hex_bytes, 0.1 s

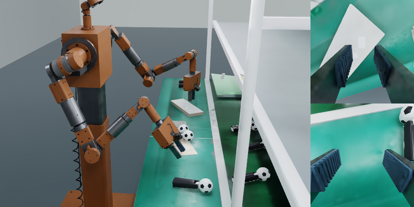R 114 784 1499, 58 79 -19, -31 0 -95, 60. L 231 769 2207, 0 100 -1, -52 -1 -85, 30. Camera 875, 0 34 94, 100 0 0

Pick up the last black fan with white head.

85695683D7F082081C50C800800800800800800A9B
